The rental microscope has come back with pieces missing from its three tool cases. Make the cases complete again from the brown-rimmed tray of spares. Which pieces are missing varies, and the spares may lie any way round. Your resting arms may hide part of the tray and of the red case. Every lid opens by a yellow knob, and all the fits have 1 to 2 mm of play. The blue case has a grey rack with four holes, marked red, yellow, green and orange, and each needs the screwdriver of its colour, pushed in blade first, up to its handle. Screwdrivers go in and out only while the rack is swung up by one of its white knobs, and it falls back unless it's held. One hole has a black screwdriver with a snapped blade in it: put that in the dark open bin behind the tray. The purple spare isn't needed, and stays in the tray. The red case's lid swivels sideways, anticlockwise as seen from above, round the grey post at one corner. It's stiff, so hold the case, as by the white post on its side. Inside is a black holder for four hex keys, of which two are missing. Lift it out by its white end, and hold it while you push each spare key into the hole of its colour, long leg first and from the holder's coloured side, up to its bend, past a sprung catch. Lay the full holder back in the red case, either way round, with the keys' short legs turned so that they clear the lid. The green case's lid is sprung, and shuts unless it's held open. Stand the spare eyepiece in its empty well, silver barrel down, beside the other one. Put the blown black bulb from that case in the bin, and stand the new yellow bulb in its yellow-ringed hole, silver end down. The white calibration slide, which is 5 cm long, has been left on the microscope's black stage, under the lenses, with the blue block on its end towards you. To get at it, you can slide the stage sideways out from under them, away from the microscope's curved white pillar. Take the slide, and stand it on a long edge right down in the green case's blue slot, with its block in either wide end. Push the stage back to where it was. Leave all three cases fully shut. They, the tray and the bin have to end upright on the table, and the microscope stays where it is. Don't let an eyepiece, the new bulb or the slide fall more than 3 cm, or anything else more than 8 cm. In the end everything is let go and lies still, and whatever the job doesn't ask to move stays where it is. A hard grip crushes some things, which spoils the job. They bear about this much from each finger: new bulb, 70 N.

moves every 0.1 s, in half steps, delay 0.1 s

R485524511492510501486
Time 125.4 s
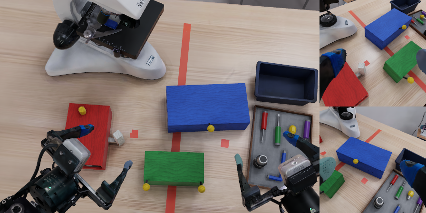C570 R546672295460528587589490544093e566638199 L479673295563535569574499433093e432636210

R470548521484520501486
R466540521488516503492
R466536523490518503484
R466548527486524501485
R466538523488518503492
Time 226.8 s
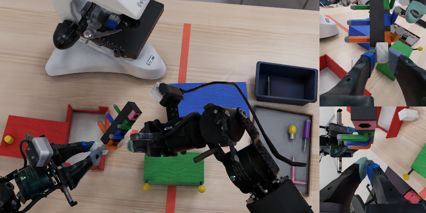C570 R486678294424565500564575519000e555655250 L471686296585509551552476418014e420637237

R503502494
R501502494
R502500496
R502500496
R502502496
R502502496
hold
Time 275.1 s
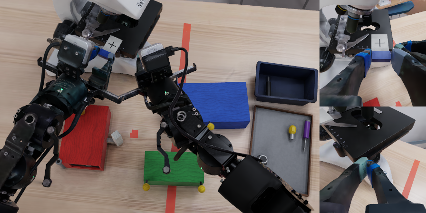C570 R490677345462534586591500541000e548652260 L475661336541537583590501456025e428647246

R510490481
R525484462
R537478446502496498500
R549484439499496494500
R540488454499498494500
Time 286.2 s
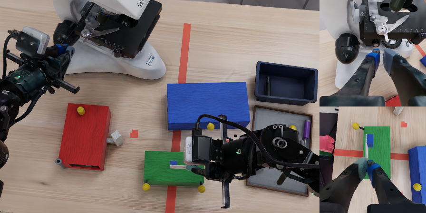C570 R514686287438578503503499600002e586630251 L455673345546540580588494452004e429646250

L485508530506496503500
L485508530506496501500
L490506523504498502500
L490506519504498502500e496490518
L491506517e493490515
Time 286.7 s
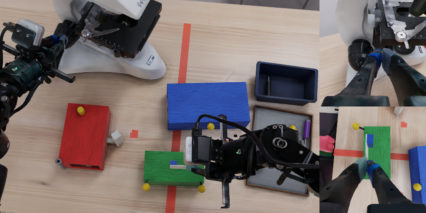C570 R514686286438578503503499600002e586630251 L452674352543536583589498454000e431647255

L489508513502496502500
L487502515
L491504513502498504500
L493502515
L499502508
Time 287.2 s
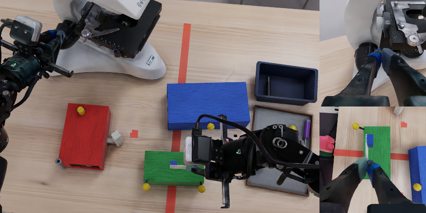C570 R514686286438578502503499600002e586630251 L449675355541534584590500456000e431645258

hold
hold
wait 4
L509506509
L514510519
L518510520
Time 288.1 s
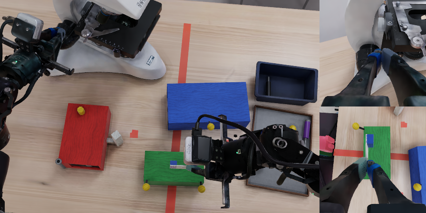C570 R514686286438578502503499600002e586630251 L450675357541535584590501456000e432645260

L512506517
L507506513500498500500
L507506507
L508506501
L508502499
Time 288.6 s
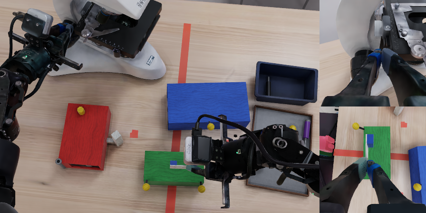C570 R514686286438578502503499600002e586630251 L453677360541534584590501456000e435646264

L508500497e492496497
L510502495e489494495
L511502493
L508500495
L506500495
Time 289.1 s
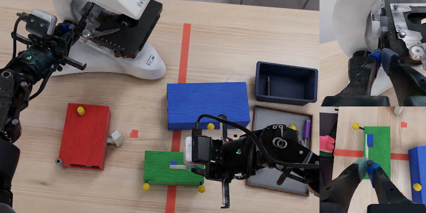C570 R514686286438578502503499600002e586630251 L454677360540535585590502457000e434645264

L504502496
L504502498
L504502498
L504500498
L504500498
L502502498
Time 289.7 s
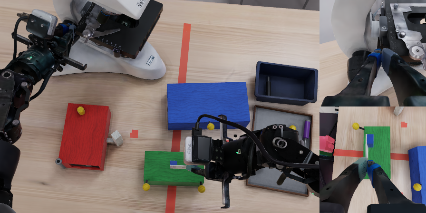C570 R514686286438578502503499600002e586630251 L455677360540534585590501457000e434645263

L502500498
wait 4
R500502500498500500499 L481488486
R502502498 L461474471
R502502500 L466468453498498500514
L479466442494494503506
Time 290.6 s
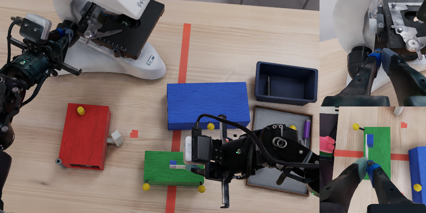C570 R514686287437578502503500600002e586630251 L453675355542535584589499455002e430645259

L494478456
L509496461494498503500
L518512452488494501505
L525520444484496501505
L527518445484496503507
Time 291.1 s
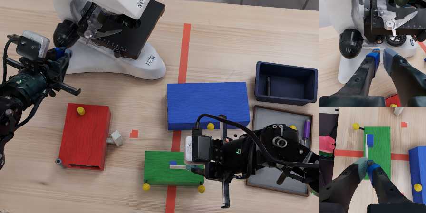C570 R514686286437578502503500600002e586630251 L455674342541542581590496457005e424642248

L527516445486494503505
L527516445486496501500
L527518443484496501505
L525518444484494503505
L527518445486496503500
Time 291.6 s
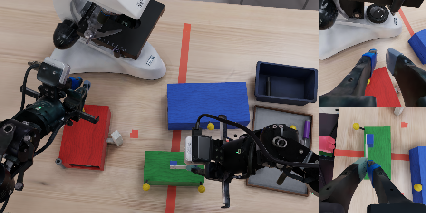C570 R514686286437578502503500600002e586630251 L464679327539554574591491459013e423641240

L529520445486496503505
L529522441484496503505
L531522441484496501500
L529522443484494501505
L531524443484494501505
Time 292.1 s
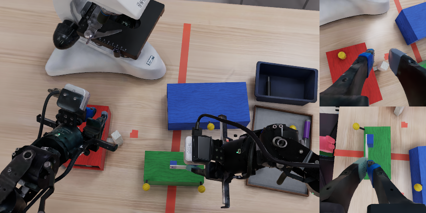C570 R514686286437578502503500600002e586630251 L472685312537565567592487463020e423641234

L531522443484496501500
L531522443484496501505
L529522443484496501500
L529522443484496501500
L529522443484494503505
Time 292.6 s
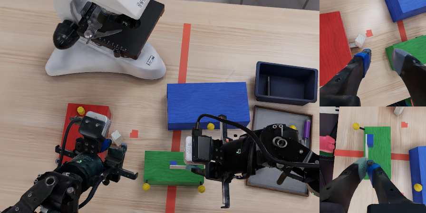C570 R514686286437578502503500600002e586630251 L480690297535574557592482466027e425642229

L531522443484494503505
L529520447484496501500
L515514468490496501500e524512474
L512512475494496501505e526510472
L510512475494496503505
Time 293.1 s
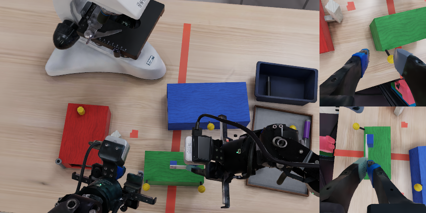C570 R514686286437578502503500600002e586630251 L488695285534581549593479470033e430645224

L508512475492496503500
L506510481492496503500
L505508488496496502500e522506478
L503506490498496502500e526506474
L501506490496496502500
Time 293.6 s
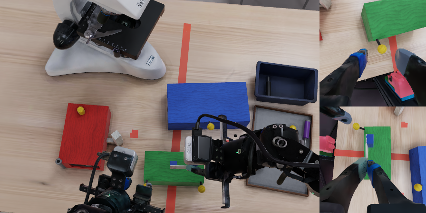C570 R514686286437578502503500600002e586630251 L491697279533583545593478471036e434646220

L497508492496496502500
L499506494
L499506492496496502500
L498506496e517502486
L494504503e515502487
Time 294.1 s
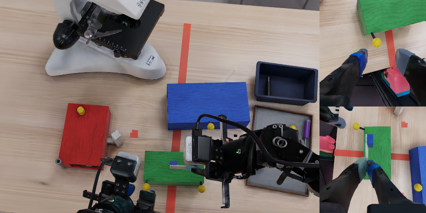C570 R514686286437578502503500600002e586630251 L493697276533584542593477472036e436646218

L492502503
L488504505
L492504505
L492502505
L494502505
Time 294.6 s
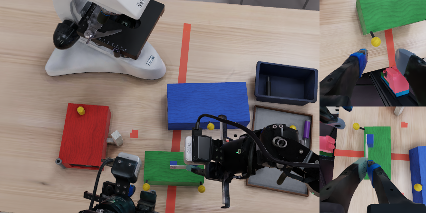C570 R514686286437578502503500600002e586630251 L493698276533584542594477473036e438647216

L494502505
L496502502
hold
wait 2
L503512506500500500494
L507522509500500500494
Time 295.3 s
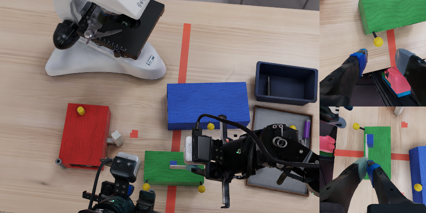C570 R514686286437578502503500600002e586630251 L492698276532585542594478474036e438647216

L509524511
L511518509
L511514505
L511512505
L511512505
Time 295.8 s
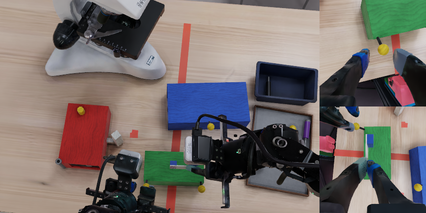C570 R514686286437578502503500600002e586630251 L492703279530585543595479475031e440649218

L511512505
L510512503e514506499
L508506501
L504500502
L500500502502502500477
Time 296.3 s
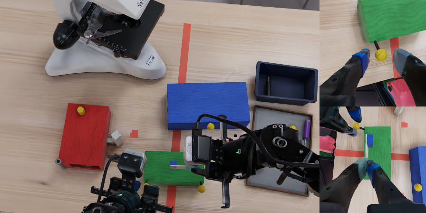C570 R514686286437578502503500600002e586630251 L494706280531585543594478475031e443651218

L502500500502502498477
L502500500500502498488
L502500500500502500492
L502500500500500500492
L502500500500500500493
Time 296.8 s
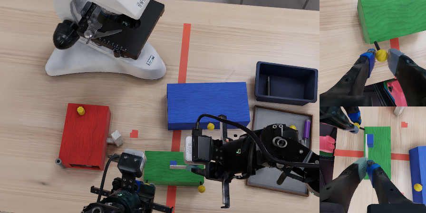C570 R514686286437578502503500600002e586630251 L494706280532585543594478474016e443651218

hold
hold
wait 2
L500476518
L497454534
L501444554
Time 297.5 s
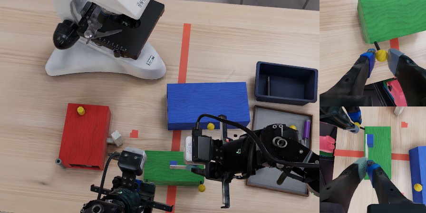C570 R514686286437578502503500600002e586630251 L494704281531586541594478474016e443651220

L504448564
L505460574
L503468580506498497490
L503488578
L502502570
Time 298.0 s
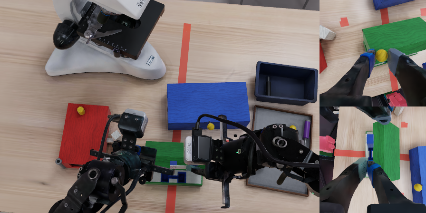C570 R514686286437578502503500600002e586631251 L495694297532584544594479473016e445656233

R498530498 L502514562
R498560500 L501520554
R495564492 L500520540
R491558491 L499524532
R489552495 L499526530
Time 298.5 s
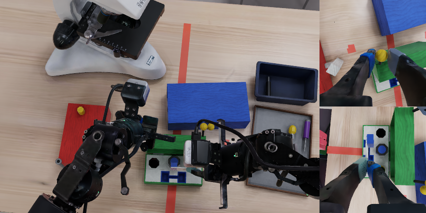C570 R514695287438578503503499600002e584634251 L495696312532584544594479473016e450659244

R493550495 L498526526
R491538495 L500522520
R494522497 L499514508
R492518497 L498508500
R490518499 L498504498
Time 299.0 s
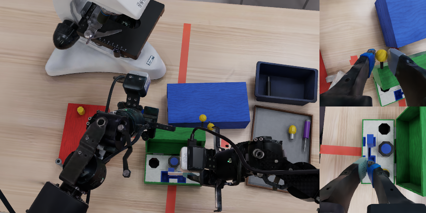C570 R513704287437578502503500600002e581638252 L496700318532584544594479473016e452659249

R490520497 L498504496
R490516499 L498504496
R492516499 L498502496
R492516499 L498504496
R492516497 L498502496
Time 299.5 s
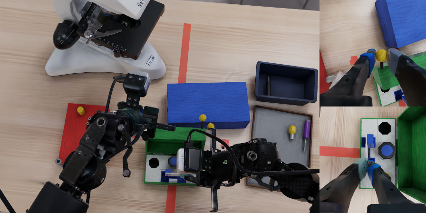C570 R512708287437578502503500600002e579640252 L496700318532584544594478473016e452659249

R492510497 L498502496
R494504497 L500502496
L500502498
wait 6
R500504500
R500508500500502502499
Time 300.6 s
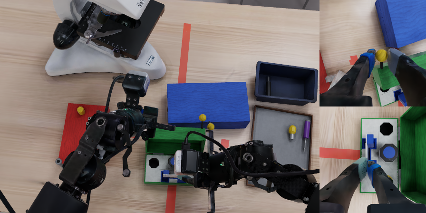C570 R511710287437578502503500600002e577641253 L496700318532584544594478474016e452659249

R500508500
R502510500
R500510500
R500510500
R498510500
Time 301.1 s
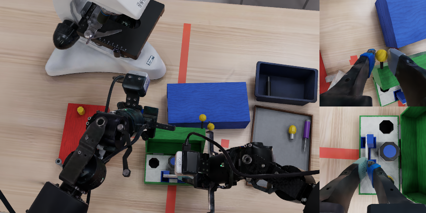C570 R511712287437577503504500600002e577642252 L496700318532584544594478474016e452659249

R498512500e489512493
R498514500e489514493
R498516500
R498512500
R498504500
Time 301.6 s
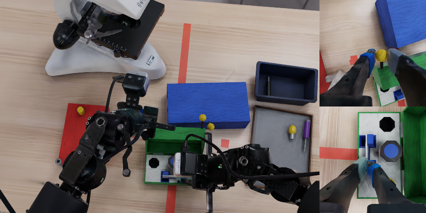C570 R510715287437577503504500600002e575644252 L496700318532584544594478474016e452659249

hold
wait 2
R500502500500500500514
R500502500500500500509
R500502500500500500506
hold
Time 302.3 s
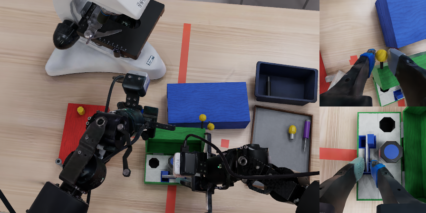C570 R510715287436577503504500600011e574644252 L496700318532584544594478474016e452659249

hold
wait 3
R506476501
R512454503500504500500
R519446510500518504500
R526456516502528504500
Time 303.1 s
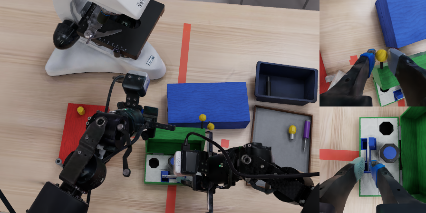C570 R511710287436577504507500600011e577642251 L496700318532584544594478474016e452659249

R527470514500534504509
R527478512501536506509
R527494510501534506510
R523506508498530504505
R516508505498524504500
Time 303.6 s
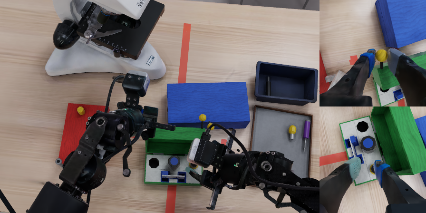C570 R516705292437574524534498594022e582639244 L496700318532584544594478474016e452659249

R511506505498518504505
R510510503498516504505
R509510505500516504500
R511512505500518504500
R507510505500516504500
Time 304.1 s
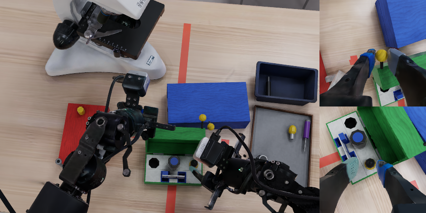C570 R519707294439572534548499588028e582640241 L496700318532584544594478474016e452659249

R502504502498510502500
hold
hold
hold
hold
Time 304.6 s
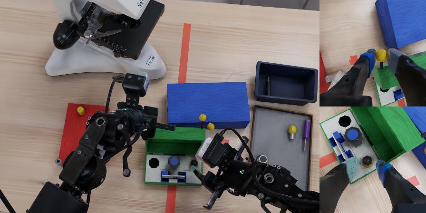C570 R520708294441572537553499585028e582641240 L496700318532584544594478474016e452659249

hold
hold
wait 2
R496510502
R494520503
R494522503
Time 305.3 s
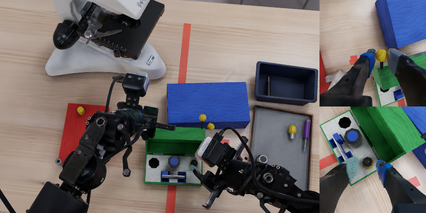C570 R520709294441571538554500584028e581641241 L496700318532584544594478474016e452659249

R494518503
R494512503
R494512503
R492512503
R494514503
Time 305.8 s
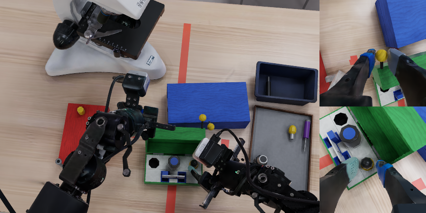C570 R519713295441572538555501584028e579643241 L496700318532584544594478474016e452659249

R494510503
R496504502
hold
R498498502502496502480
R498498500502496502480
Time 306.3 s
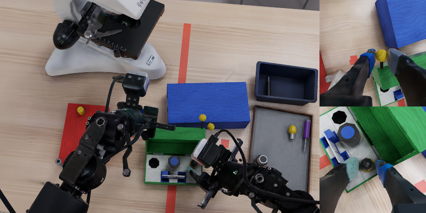C570 R518714295441571538554501584023e578644242 L496700318532584544594478474016e452659249

R500500502502498500490
R500500500502498500492
R500500500502500500492
R500500500500500500492
hold
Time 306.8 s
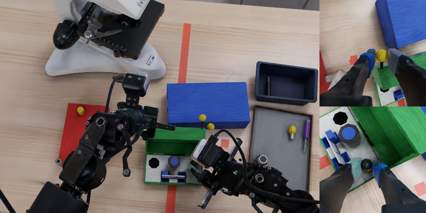C570 R518714295440571538553500585016e578644242 L496700318532584544594478474016e452659249

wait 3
R500482500
R500464498
R512444495500506502490
R525434492500512502490
R529460491498510498490
R542476494496518496490 L498486476
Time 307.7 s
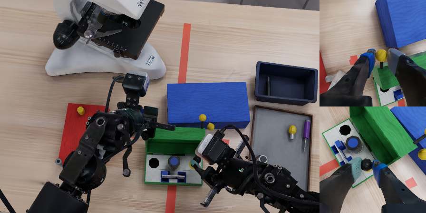C570 R520703295441570540557500582016e583639239 L496700318532584544594478474016e452659248

R554474501496532496490 L496470452
R566478518498536496490 L496468438
R567490528496534496490 L496476436
R551498526496524498490 L498488454
R547500532498524498490 L498496456
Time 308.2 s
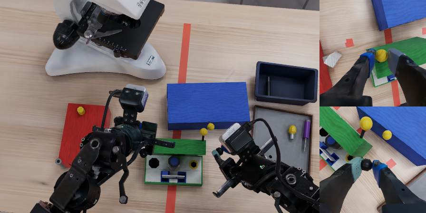C570 R532698299453572552575501566016e587634236 L495694307532584544594478474016e448658240

R552500543498530498490 L497498448
R548498542500526498490 L498500454
R544498544500524498490 L498508454
R547500550498528500490 L498514452
R545498548500526500490 L498514454
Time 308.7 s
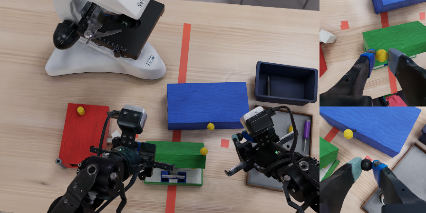C570 R543699308467574559588502548016e587634237 L495694296532584544594477474016e445656231

R543496550500526500490e485520509 L498522456500500502490
R547498554498528500490e481524514 L499524462
R543500550500528500490 L499520472
R541500551498526500490 L500516482508500499490
R543500554498528502490 L500522482508500499490
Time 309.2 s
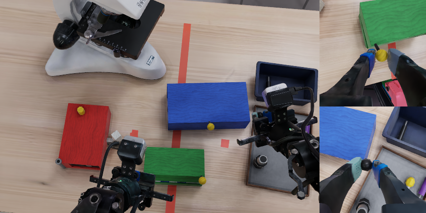C570 R555700319482575564596501527016e584638240 L494701283531586540594478475016e443652222

R543496554502526502490 L500522482
R543496554500526500490 L501508494504502500518
R545498556498530500490 L502496504504502498518
R541494555500528502490 L503490512508500497513e506500495
R539500555502526502490 L502488518510498497500e508502495
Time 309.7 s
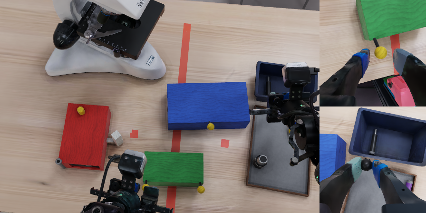C570 R567700331498576565600500504016e579641248 L494706278531587539594478474031e443651218

R539510555500524502490 L502488520510498497500
R526506542500518500490 L502486522510498497500
R511512533504510502490 L501490516506500499500
R504526524 L501492512
R505534516498504500490 L501494510
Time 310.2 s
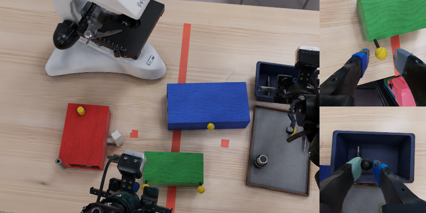C570 R574704340507576565599501489016e573643256 L494706279531586541594478474032e443650218

R501528512 L500498504
R495518512
R495516509
R497516506
R497514506
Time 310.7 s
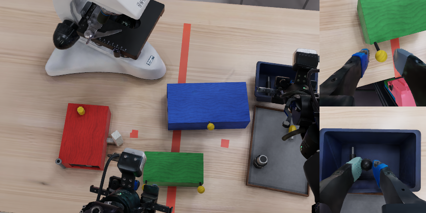C570 R575710342508577564599500487016e568644261 L494705280531585542594479473032e443651218

R496514504
R496512504
R496510504
R496504504502500500514
R496500504502500500512
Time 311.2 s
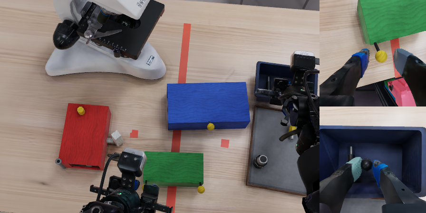C570 R575713343508576564599501487017e565644264 L494705280531585542594479473032e443651218

R498498502500500500509
hold
hold
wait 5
R499460490 L493476493502500496500
R498420480 L489452485503500494500
